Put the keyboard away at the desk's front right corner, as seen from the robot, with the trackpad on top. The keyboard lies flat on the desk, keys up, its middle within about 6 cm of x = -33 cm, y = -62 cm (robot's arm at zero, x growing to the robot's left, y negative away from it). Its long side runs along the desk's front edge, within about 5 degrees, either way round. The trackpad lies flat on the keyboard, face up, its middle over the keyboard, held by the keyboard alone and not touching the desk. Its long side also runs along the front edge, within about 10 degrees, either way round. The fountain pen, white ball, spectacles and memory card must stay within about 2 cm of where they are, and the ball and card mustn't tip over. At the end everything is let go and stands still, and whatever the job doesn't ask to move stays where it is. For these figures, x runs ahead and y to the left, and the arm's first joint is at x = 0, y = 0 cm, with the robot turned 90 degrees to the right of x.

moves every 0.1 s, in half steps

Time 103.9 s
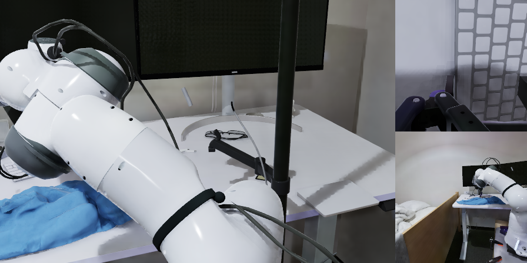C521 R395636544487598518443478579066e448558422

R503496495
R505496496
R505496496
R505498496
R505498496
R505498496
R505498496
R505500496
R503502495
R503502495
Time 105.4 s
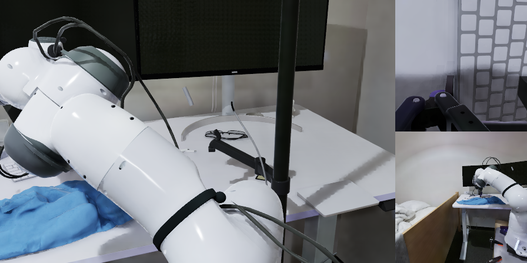C521 R395635543487598517443479580066e449557421

hold
R502500504
R502500504
R502500504
R502498504
R501506506
R498514506
R498520506
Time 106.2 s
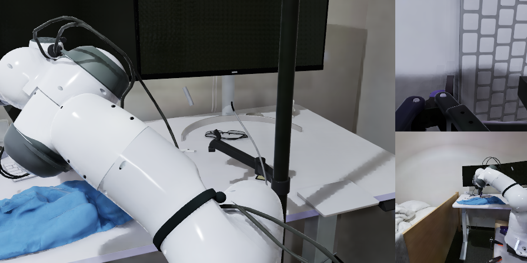C521 R396636543487598517443479579066e449557421

R497526508
R495528508
R492528509
R491528511
R491528511
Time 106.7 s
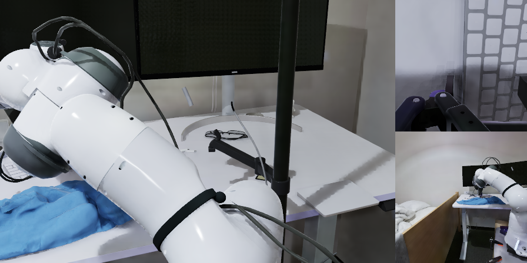C521 R396638543487598516443479579066e448558421

R491526514
R491522514
R491518514
R491516514
R491514514
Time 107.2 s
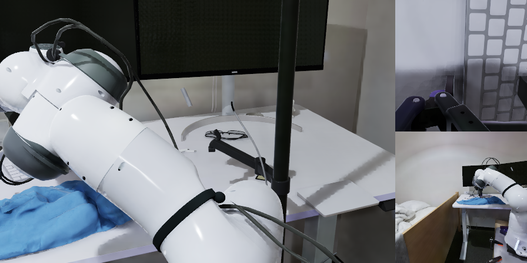C521 R396640543488598517443479579066e448558421

R492514512
R494510510
R495504508
R500500500
hold
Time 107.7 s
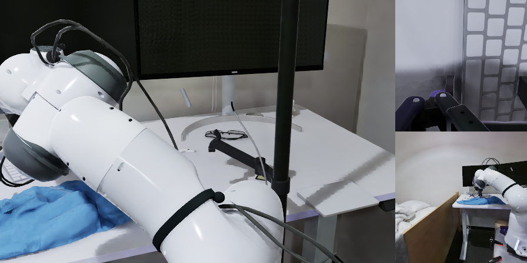C521 R396641543487598518443478579066e448559422

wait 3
R497502501
R496502502498500499500
R494502506
R492502509496498500500
R490502512
R489504514497500498500
R489504514497504498500
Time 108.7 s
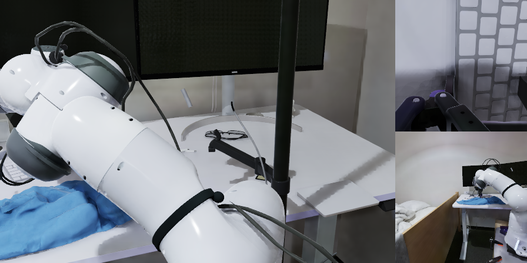C521 R395641545486597518443478579066e448560423

R489504514497506498500
R486504515497508498500
R484504518497510498500
R484504518497510498500
R484504518498510499500
